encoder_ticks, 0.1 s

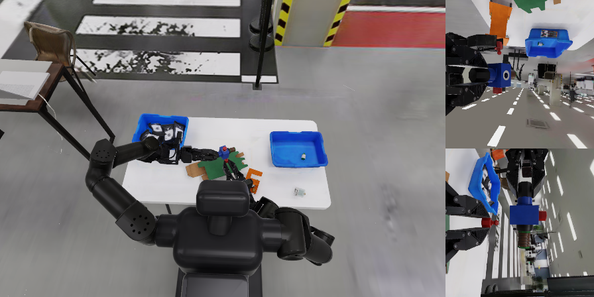R joints 0 -40 52 -113 -24 -15 -27, 412 -15 206, 89 46 0, 46 -88 -11, 17. L joints -97 53 -126 -92 150 40 -40, 409 45 289, 5 -99 -9, 7 -9 99, 25. Camera -150 -28 1323, 50 3 -86, 5 -100 -1
2050,1594,2644,759,1771,1873,1736,17,943,2655,609,1001,3759,2505,1595,25

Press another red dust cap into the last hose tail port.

2046,1601,2648,757,1780,1872,1736,0,966,2656,625,1017,3780,2532,1596,0
